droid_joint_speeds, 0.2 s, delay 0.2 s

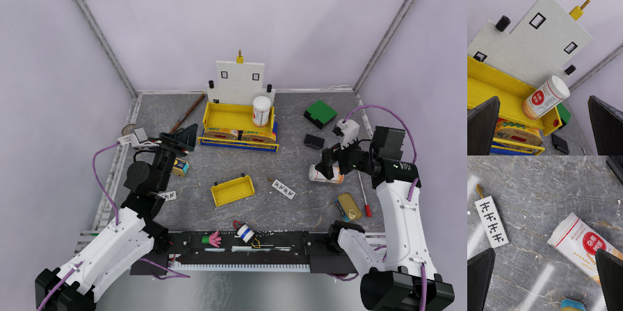R joints -12 52 50 -48 -35 -31, 238 -271 198, 63 45 -63, 54 -84 -5, 83. L joints -27 39 22 31 -13 -41, 287 180 317, 95 -22 23, -32 -66 69, 72. Camera -108 16 857, 49 3 -87, 1 -100 -3

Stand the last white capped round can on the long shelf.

[0.45, 0.30, 0.15, -0.20, 0.73, -0.37, 0.00, 0.34, -0.58, -0.14, -0.16, 0.11, -0.22, 0.14]
